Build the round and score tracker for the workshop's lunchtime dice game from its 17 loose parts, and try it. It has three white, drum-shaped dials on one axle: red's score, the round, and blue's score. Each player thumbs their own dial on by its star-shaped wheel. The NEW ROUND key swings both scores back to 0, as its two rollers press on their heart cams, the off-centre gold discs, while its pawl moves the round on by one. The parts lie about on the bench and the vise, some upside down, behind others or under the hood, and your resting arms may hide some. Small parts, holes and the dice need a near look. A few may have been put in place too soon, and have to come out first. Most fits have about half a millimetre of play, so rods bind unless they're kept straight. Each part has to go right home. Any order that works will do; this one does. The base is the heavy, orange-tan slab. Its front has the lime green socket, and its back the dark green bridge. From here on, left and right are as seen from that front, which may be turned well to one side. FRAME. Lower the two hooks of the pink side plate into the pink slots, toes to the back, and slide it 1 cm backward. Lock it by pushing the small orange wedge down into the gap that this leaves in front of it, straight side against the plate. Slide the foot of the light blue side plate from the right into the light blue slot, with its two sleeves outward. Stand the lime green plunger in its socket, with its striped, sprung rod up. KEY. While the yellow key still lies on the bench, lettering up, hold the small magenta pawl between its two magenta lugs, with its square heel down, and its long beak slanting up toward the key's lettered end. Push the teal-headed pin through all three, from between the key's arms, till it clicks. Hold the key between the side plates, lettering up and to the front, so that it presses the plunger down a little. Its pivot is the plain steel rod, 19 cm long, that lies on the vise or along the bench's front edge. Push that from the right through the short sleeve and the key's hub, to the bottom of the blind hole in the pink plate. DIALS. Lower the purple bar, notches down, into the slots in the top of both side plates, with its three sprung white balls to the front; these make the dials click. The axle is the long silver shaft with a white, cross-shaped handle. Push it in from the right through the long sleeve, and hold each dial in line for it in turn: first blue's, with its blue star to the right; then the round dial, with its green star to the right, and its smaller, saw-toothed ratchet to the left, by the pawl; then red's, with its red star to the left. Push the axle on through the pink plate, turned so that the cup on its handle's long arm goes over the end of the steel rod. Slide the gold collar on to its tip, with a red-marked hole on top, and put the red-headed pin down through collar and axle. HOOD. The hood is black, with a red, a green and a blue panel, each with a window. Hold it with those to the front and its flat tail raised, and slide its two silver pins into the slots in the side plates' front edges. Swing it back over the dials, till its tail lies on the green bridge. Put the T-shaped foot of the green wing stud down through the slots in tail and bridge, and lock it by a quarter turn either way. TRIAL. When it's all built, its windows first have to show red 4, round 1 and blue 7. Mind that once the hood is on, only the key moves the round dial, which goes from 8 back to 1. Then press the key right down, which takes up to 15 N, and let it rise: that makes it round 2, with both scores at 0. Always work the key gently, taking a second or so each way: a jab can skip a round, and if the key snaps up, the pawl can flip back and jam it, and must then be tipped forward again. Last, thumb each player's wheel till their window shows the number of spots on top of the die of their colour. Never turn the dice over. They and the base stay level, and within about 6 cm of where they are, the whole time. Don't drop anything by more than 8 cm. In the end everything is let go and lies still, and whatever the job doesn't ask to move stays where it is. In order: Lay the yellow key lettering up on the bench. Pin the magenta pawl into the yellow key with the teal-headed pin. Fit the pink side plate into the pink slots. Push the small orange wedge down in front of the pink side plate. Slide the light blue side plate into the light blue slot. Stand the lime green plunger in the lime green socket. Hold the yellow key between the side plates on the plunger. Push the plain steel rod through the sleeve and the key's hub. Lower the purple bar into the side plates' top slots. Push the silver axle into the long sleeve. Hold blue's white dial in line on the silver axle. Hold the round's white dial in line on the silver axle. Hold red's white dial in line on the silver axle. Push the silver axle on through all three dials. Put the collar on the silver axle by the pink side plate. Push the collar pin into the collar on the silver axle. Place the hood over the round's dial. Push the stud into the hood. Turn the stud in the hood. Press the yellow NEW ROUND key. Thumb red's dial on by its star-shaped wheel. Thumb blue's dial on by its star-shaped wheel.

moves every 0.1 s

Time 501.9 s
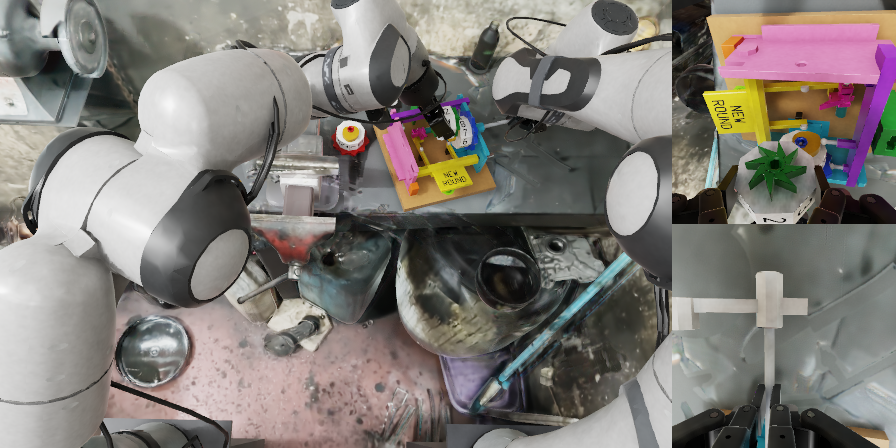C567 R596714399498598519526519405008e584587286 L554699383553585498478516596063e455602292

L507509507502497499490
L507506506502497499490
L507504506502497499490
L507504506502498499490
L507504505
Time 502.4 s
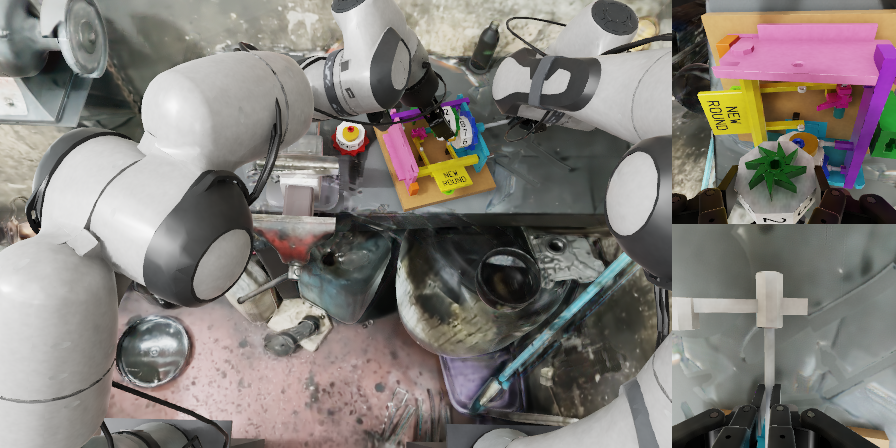C567 R596714399498598519526519405008e584587286 L555699384553585499477515596063e456602292

L506504504
L505503503
L503502502
hold
hold
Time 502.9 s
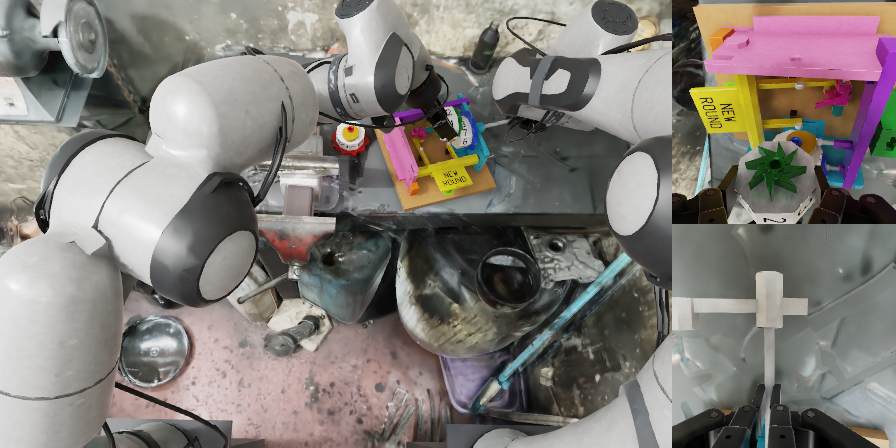C567 R596714399498598519526519405008e584587286 L556701385554584501476514596063e457604293

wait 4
L498502499
L496504498
L495507498
L494509498
L494510498
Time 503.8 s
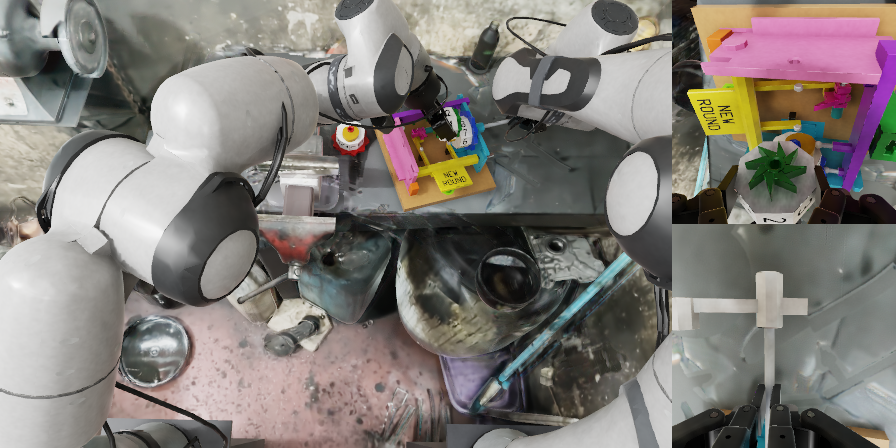C567 R596714399498598519526519405008e584587286 L556702385554584501476514596063e457604293

L495511498
L496509497
L496509497
L497510497
L497508497
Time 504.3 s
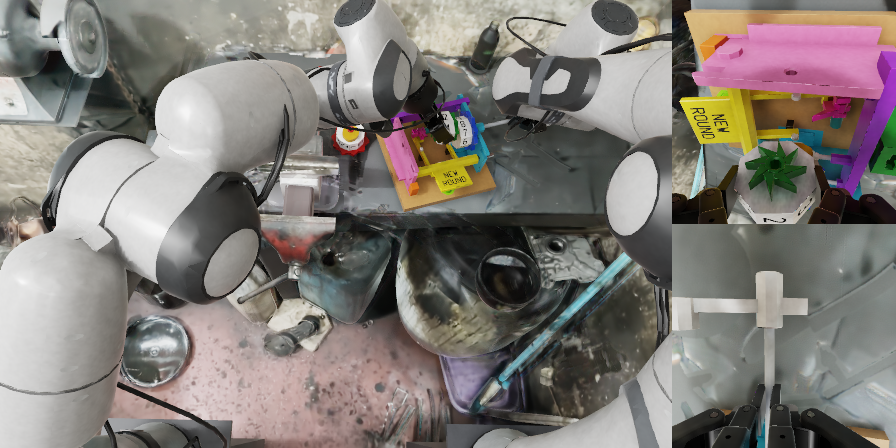C567 R596714399498598519526519405008e584587286 L555705385553585501475515596063e457606294

L497509497
L498509497
L498508497
L498506497
L499503497
